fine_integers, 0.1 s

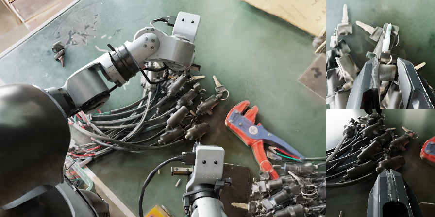R 281 -70 68, 65 67 -36, 69 -72 -9, 0. L 423 104 47, 43 26 -87, 48 -87 -3, 20. Camera 49 -199 758, 32 31 -90, 70 -72 0
28142,-6977,6798,-21127,-7836,-13894,0,42290,10408,4729,-28040,-7120,-7412,2049

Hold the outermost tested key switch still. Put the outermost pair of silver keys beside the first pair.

28146,-6971,6818,-21121,-7862,-13920,0,42520,10659,6934,-28569,-5146,-8784,0
